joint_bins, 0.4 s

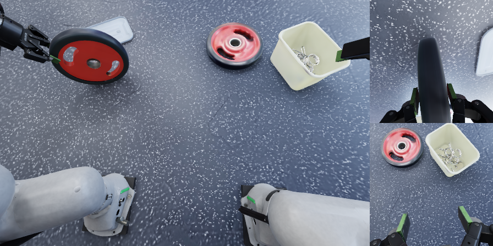R joints -4 -64 -8 -160 -4 127 -6, 350 -371 414, 51 -1 -86, -1 -100 1, 87. L joints 19 10 16 -117 -29 116 -57, 499 544 221, 13 -39 -91, 95 32 0, 53. Camera 70 -12 717, 33 5 -94, 7 -100 -3

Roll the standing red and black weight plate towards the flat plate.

128 128 128 128 128 128 128 254 124 124 127 126 133 130 121 15
